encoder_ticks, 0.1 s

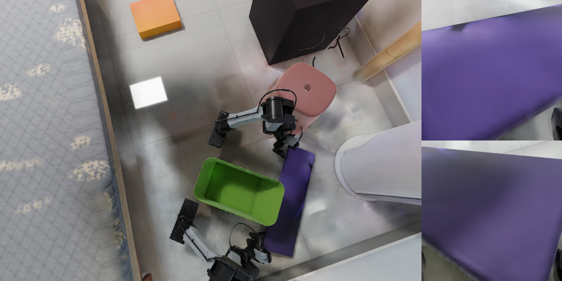R joints -11 136 47 48 -44 -17, 436 -223 55, 66 59 -47, 55 -80 -22, 98. L joints 21 134 40 53 43 20, 415 298 63, 77 -43 -46, -42 -90 14, 98. Camera 47 -11 1180, -7 18 -98, 93 36 0
1923,3598,2585,2597,1544,1859,98,2286,3567,2507,2657,2536,2280,98

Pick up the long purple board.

1953,3622,2593,2686,1481,1748,98,2215,3600,2538,2719,2596,2366,98
